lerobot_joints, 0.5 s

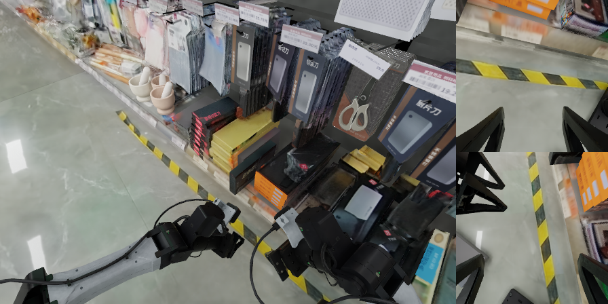R joints 34 47 70 -74 0 0, 161 -202 270, 52 35 -78, 56 -83 0, 98. L joints -59 93 76 -29 2 -21, 229 -80 191, 33 -61 -72, -68 -68 27, 60. Camera -77 -56 886, 68 -4 -73, -8 -100 -2
{"right_j1.pos": 34.2, "right_j2.pos": 46.8, "right_j3.pos": 70.0, "right_j4.pos": -74.4, "right_j5.pos": 0.0, "right_j6.pos": 0.1, "right_grip.pos": 100, "left_j1.pos": -58.7, "left_j2.pos": 92.8, "left_j3.pos": 75.9, "left_j4.pos": -29.3, "left_j5.pos": 1.7, "left_j6.pos": -20.8, "left_grip.pos": 62}

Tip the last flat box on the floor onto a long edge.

{"right_j1.pos": 41.7, "right_j2.pos": 47.7, "right_j3.pos": 67.7, "right_j4.pos": -72.8, "right_j5.pos": 2.6, "right_j6.pos": 9.1, "right_grip.pos": 100, "left_j1.pos": -68.1, "left_j2.pos": 83.9, "left_j3.pos": 69.5, "left_j4.pos": -36.9, "left_j5.pos": -2.6, "left_j6.pos": -37.7, "left_grip.pos": 67}
